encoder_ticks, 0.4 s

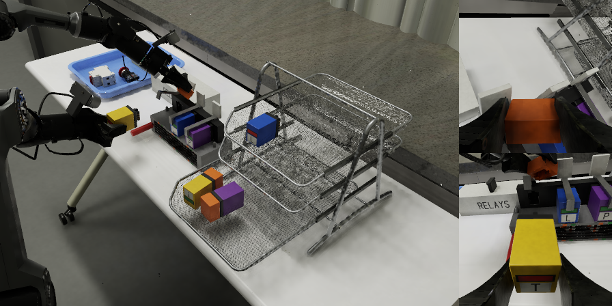R joints 69 120 -72 85 -56 -44, 341 79 109, 92 11 -36, 8 -99 -9, 36. L joints -11 126 -98 -57 35 43, 541 79 142, 55 -58 -60, -42 -81 40, 46. Camera 4 -789 704, 49 63 -61, 79 -61 1
2834,3411,1226,3014,1406,1546,36,1924,3483,933,1401,2446,2542,46

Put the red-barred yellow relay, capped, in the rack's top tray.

2862,3224,1460,2926,1430,1724,20,1924,3485,934,1406,2446,2537,30
